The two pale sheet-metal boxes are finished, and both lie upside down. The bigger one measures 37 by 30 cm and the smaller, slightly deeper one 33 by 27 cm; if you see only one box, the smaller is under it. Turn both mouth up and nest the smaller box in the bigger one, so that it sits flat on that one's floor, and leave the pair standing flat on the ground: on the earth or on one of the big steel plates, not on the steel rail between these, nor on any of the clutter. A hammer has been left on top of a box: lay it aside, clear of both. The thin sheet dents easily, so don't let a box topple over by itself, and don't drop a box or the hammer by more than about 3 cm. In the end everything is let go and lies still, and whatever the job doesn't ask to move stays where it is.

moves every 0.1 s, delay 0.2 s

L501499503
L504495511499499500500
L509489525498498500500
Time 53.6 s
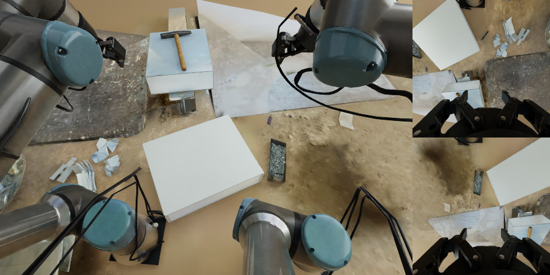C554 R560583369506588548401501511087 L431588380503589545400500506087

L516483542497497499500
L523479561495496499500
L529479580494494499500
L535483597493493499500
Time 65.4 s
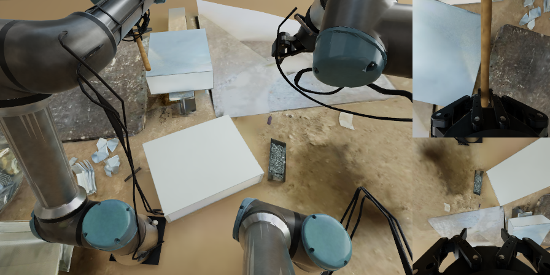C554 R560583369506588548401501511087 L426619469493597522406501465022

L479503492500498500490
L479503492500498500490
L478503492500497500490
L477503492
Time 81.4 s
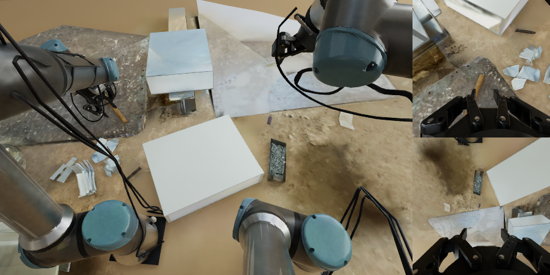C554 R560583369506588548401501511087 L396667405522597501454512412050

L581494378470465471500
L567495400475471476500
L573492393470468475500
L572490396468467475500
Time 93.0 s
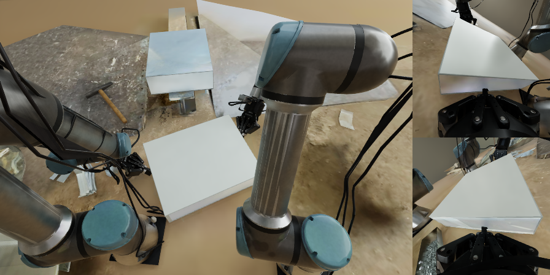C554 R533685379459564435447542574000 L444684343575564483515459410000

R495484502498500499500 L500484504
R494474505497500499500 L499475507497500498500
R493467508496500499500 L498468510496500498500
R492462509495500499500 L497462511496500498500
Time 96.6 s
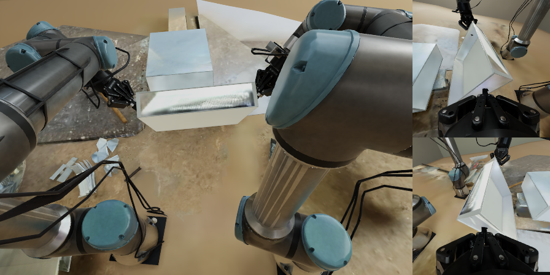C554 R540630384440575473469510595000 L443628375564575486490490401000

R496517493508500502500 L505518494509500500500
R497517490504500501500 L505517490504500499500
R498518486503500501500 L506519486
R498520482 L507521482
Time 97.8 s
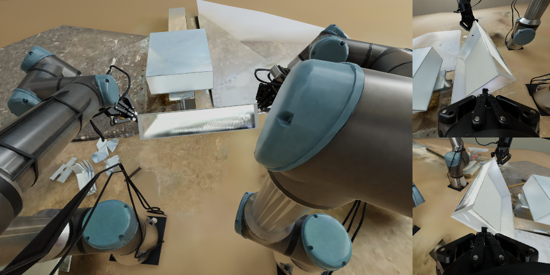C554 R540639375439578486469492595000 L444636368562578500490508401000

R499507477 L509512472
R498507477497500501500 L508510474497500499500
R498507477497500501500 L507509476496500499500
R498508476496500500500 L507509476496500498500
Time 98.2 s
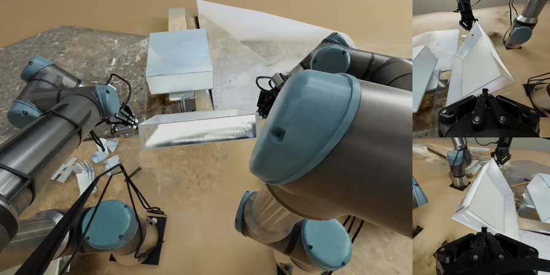C554 R541642370439578486469493595000 L444638361562578500490508401000

R498507478496500500500 L506507479496500498500
R498508478495500500500 L506508479495500498500
R499509478494500500500 L506509479494500498500
R499510478493500500500 L505510479493500498500
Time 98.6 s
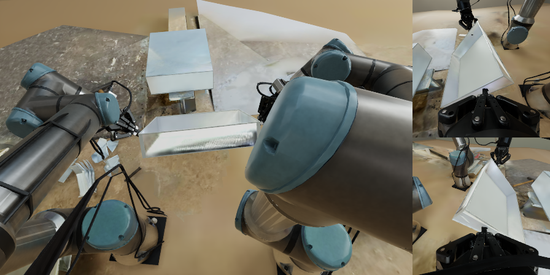C554 R541644365440578484469495595000 L445641356562578498490505401000

R499509479493500500500 L505509481493500498500
R499510479492500500500 L505510481492500498500
R499511479491500500500 L505511481491500497500
R499513479491500500500 L505512480491500497500
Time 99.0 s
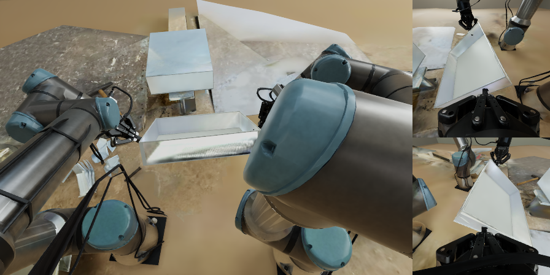C554 R542646360440578480469500595000 L445643351563578494490500400000

R499512481491500500500 L505512482491500497500
R500514481491500500500 L505516479489500497500
R500515481491500500500 L506517479489500497500
R500516481490500500500 L505517480489500498500
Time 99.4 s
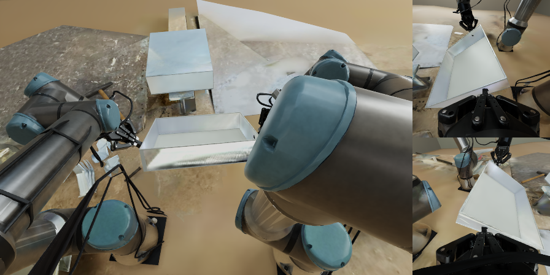C554 R542649356440576475469507595000 L446645347563577489490495401000

R500515482491500500500 L505515483491500498500
R500516483490500500500 L504516484490500498500
R500517483490500499500 L504517484490500498500
R500518483490500499500 L504518484489500498500
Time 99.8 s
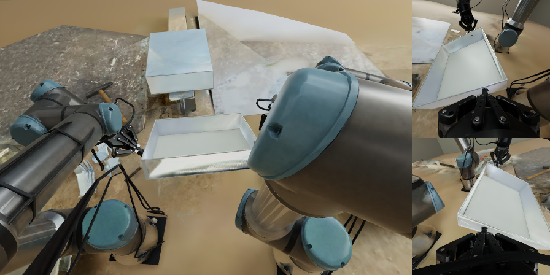C554 R543653352441574469469514594000 L446649343564575483490486401000

R499517485490500499500 L504517486490500498500
R499518486490500499500 L504518486490500498500
R499519486490500499500 L504519487490500498500
R499520486490500499500 L503520487490500498500
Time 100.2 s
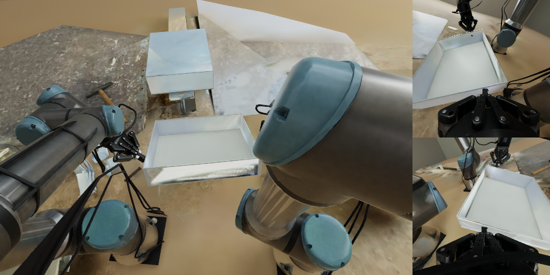C554 R543657348441572463469522593000 L447653339565573477490478403000

R499519487491500499500 L503518489491500498500
R499520488492500500500 L503519490492500498500
R498520490492500500500 L503519491492500498500
R498520491493500500500 L503520492493499498500
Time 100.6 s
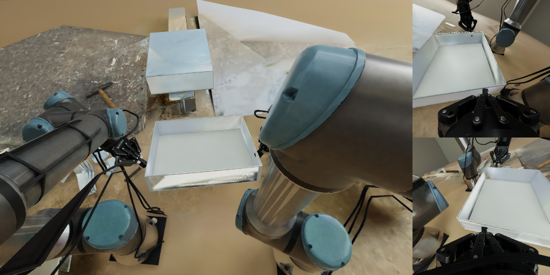C554 R543661345442570458469529591000 L447658336565570471489471405000

R498520492494500500500 L503519492494499499500
R498515493495500500500 L502515494495499499500
R498514494497500500500 L502514495497500499500
R498513495 L502513496
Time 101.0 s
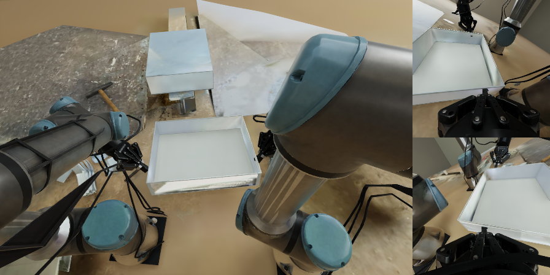C554 R543666343442567454469535589000 L447662334566568467489466407000

R498513496 L502513497
R498513496 L502513497
R498512497 L502512498
R498510497 L502510498499499499500
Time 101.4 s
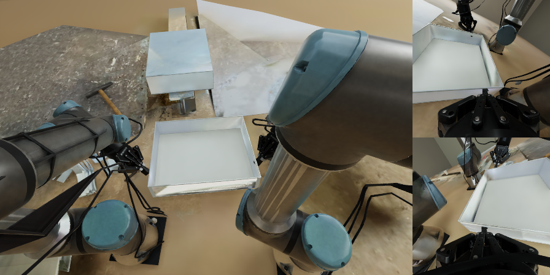C554 R543669342443567453469536588000 L447665333566567466489464407000

R498509497 L502509498
R498509498 L502509499
R498508498 L502508499
R498508498 L502508499
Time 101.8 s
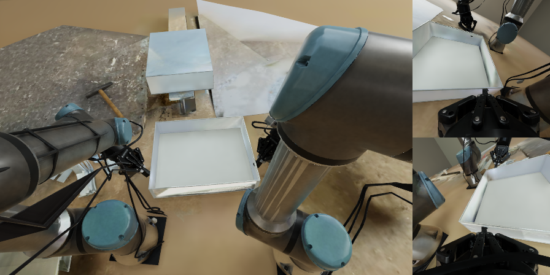C554 R543672342443567453469536588000 L447668333566567466489464407000

R498507498 L502507499
R498507498 L502506499
R498506498 L502506499
R498505498 L502505499
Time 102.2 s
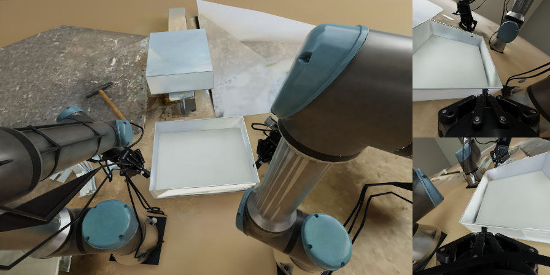C554 R543674341443567453469536588000 L447670333566567466489464407000

R498505498 L502504499
R498504498 L501504499
R498504498 L502505499
R498504498 L502505498
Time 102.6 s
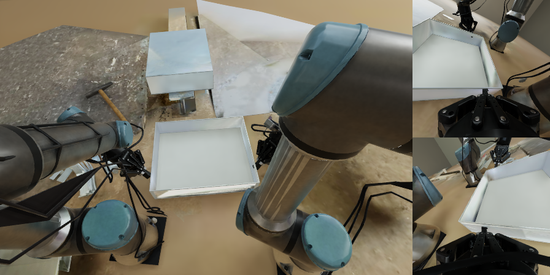C554 R543675341443567453469536588000 L447671333567567466490464407000

R498504499 L501505498
R498504499 L502506498
R499504499 L501506498
R499504499 L501504499
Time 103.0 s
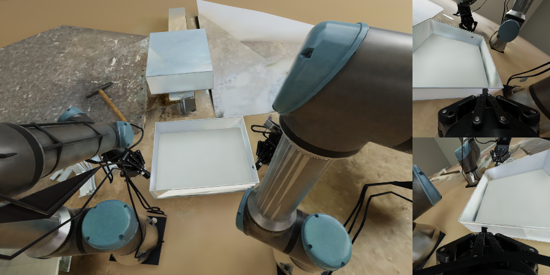C554 R543676341443567453469536588000 L447671333567567466490464407000

R499504499 L502505498
R499504498 L502505498
R499504498 L502505498
R499503499 L502504498
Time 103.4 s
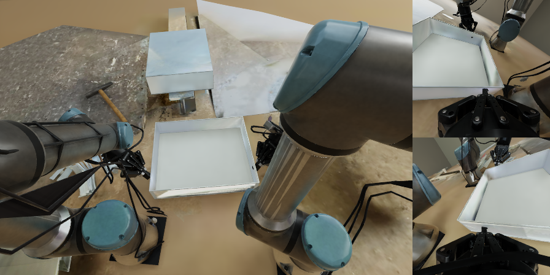C554 R543677341442567452469536588000 L447672333567567466490464407000

R499502499 L501503499
L501501499
hold
R500500500 L500500500
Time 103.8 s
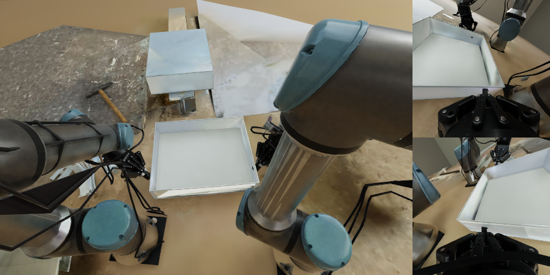C554 R543678341442567452469536588000 L447673333567566466489464407000

hold
L499500500
hold
hold
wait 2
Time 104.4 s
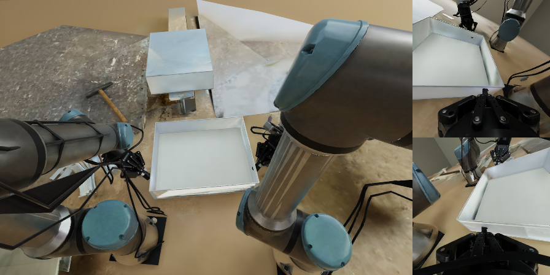C554 R543678341442566452469536588000 L447673333567566466489464407000

hold
R502494500 L498494499
R505489501 L495488499
R511475502 L490475499
R516464503 L485463498
R520454503 L481454498
R522448503 L479448497
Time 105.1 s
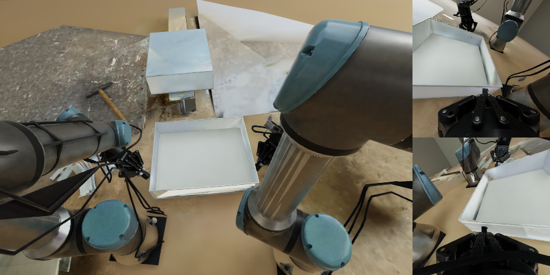C554 R544675341442566452469537588000 L445670332567566466489463408000

R521451502 L480452497
R518457502 L483457497
R513469501 L488469498
R508480501 L492480499
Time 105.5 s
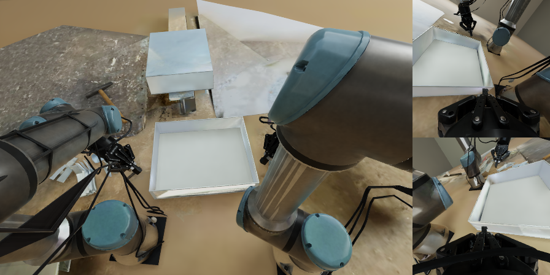C554 R549664341442566452469537588000 L441659332567566466489463408000

R505489501 L496489499
R503494500 L498494500
R502497500 L499497500
hold
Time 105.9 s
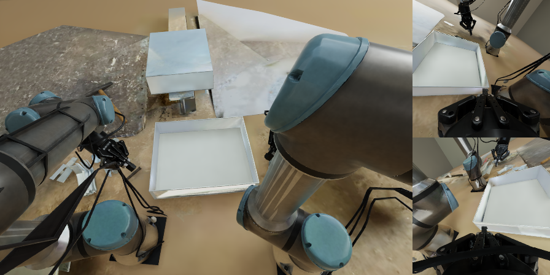C554 R551658341442566452469537588000 L438653332567566466489463408000

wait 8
L500501503501500500500
L499501511503499501500
L497502524506498502500
L495502541509497503500
